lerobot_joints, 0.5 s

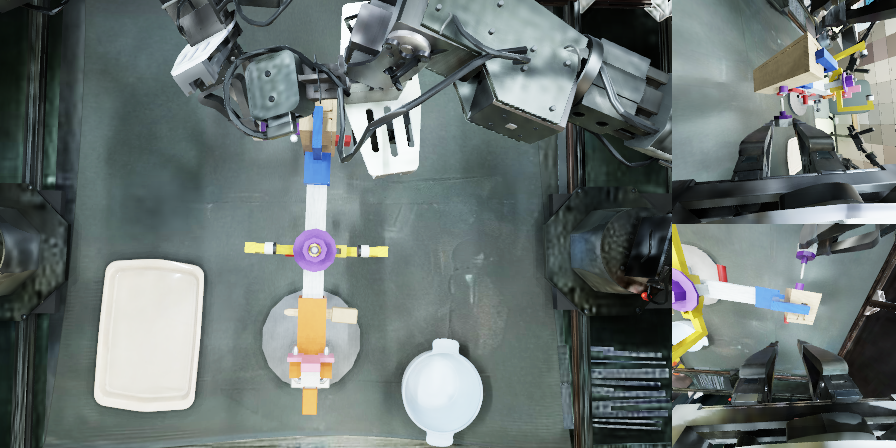R joints -20 13 -20 2 94 -27, 138 -61 236, -1 4 -100, 99 14 -1, 27. L joints 46 17 5 -55 82 51, 159 71 168, -64 -50 -59, -70 7 71, 27. Camera -3 -2 699, 7 -5 -100, 0 -100 5
{"right_j1.pos": -20.0, "right_j2.pos": 13.5, "right_j3.pos": -19.7, "right_j4.pos": 1.7, "right_j5.pos": 93.7, "right_j6.pos": -26.8, "right_grip.pos": 39, "left_j1.pos": 45.9, "left_j2.pos": 16.9, "left_j3.pos": 4.8, "left_j4.pos": -54.6, "left_j5.pos": 81.6, "left_j6.pos": 51.4, "left_grip.pos": 39}

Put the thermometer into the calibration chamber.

{"right_j1.pos": -20.0, "right_j2.pos": 13.5, "right_j3.pos": -19.7, "right_j4.pos": 1.7, "right_j5.pos": 93.7, "right_j6.pos": -26.8, "right_grip.pos": 40, "left_j1.pos": 45.2, "left_j2.pos": 17.6, "left_j3.pos": 3.5, "left_j4.pos": -55.1, "left_j5.pos": 82.0, "left_j6.pos": 50.8, "left_grip.pos": 0}
